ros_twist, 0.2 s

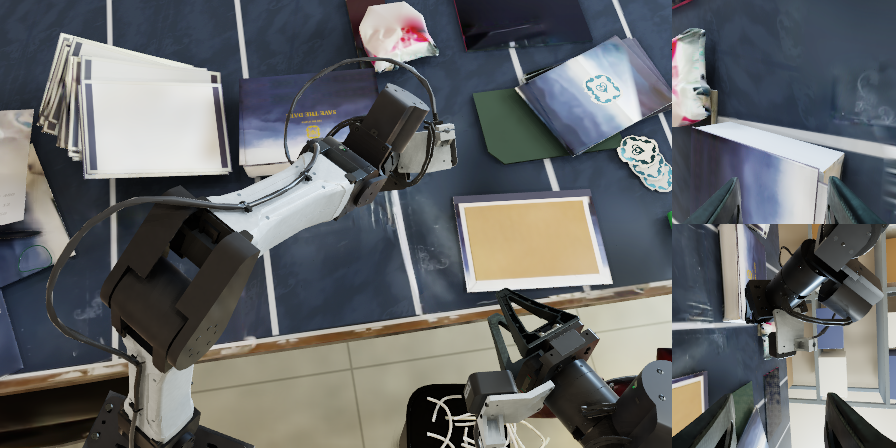R 244 -101 234, 60 75 -27, 30 10 95, 45. L 484 94 94, 69 -2 -73, -66 -42 -62, 44. Camera 1 9 915, 38 13 -92, 34 -94 1

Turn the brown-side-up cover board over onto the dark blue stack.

right_twist: {linear: {x: 0.000, y: 0.000, z: 0.000}, angular: {x: 0.00, y: 0.00, z: 0.00}}
right_gripper: {position: 0.045}
left_twist: {linear: {x: 0.053, y: -0.128, z: -0.026}, angular: {x: -0.41, y: 0.19, z: -0.16}}
left_gripper: {position: 0.047}
